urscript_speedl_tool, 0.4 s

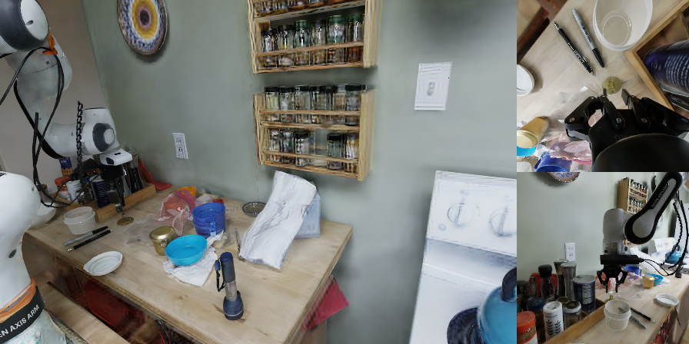R -528 444 937, -1 100 0, -27 0 96, 40. Camera 508, -3 35 94, 100 8 0

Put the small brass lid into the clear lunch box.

speedl(in_tool([0.000, 0.001, 0.026, 0.00, 0.00, 0.00]), a=5)
rq_move(139)
